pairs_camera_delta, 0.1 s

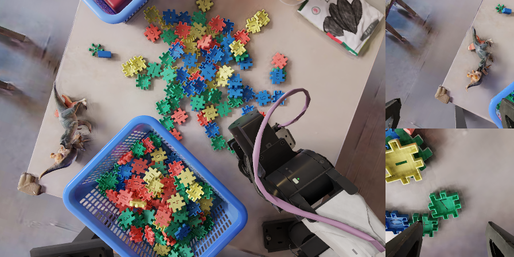R 127 56 509, -7 -5 100, 52 85 8, 55. L -382 110 222, -11 -53 84, 99 -12 6, 90. Camera 550, 6 6 -100

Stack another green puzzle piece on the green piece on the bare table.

R: position x=-5 y=-8 z=-3 rotation rx=+1.4 ry=+0.0 rz=+2.0 grip=+1 | L: position x=+0 y=+0 z=+0
